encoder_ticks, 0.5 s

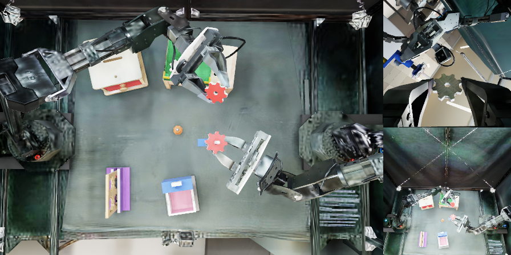R joints 25 -13 47 -110 62 130, -1 -59 278, 50 87 -2, -87 50 0, 17. L joints 35 33 -18 -101 91 -34, 105 -63 341, -80 -56 20, 54 -53 65, 44. Camera -2 2 884, 6 -2 -100, 0 -100 2
2338,1905,2577,798,2753,3527,17,2442,2429,1844,894,3084,1665,44

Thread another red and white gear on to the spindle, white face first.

2338,1905,2577,798,2753,3527,0,2414,2415,1853,827,3104,1420,0
